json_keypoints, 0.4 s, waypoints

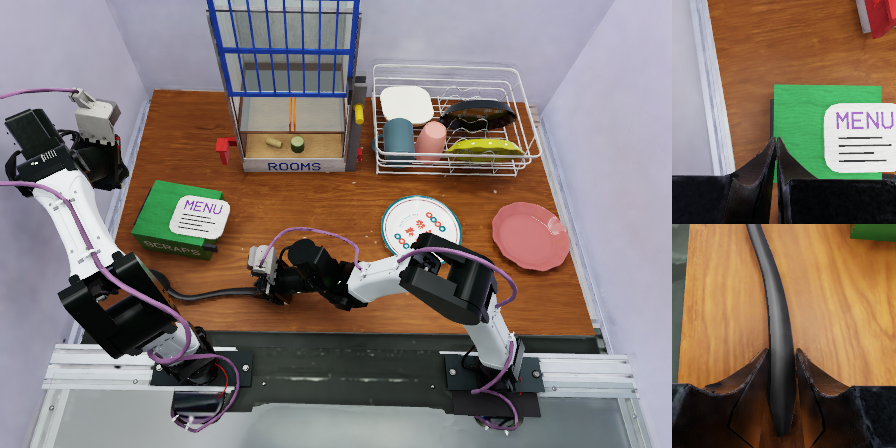R 167 207 19, 5 92 -40, 100 -5 0, 21. L 337 465 216, 76 -13 -64, -17 -99 0, 0. Camera -168 68 934, 49 -3 -87, 1 -100 5
{"right": {"points": [161.4, 97.2, 66.2, 146.6, 208.3, 18.7, 187.8, 206.1, 18.6]}, "left": {"points": [245.9, 480.4, 293.1, 335.1, 455.1, 216.3, 338.5, 474.9, 216.3]}}

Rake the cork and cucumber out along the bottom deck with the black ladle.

{"right": {"points": [160.9, 98.0, 67.0, 155.3, 208.9, 20.6, 175.3, 208.2, 20.7]}, "left": {"points": [246.0, 480.5, 293.3, 335.2, 455.1, 216.5, 338.5, 474.8, 216.4]}}
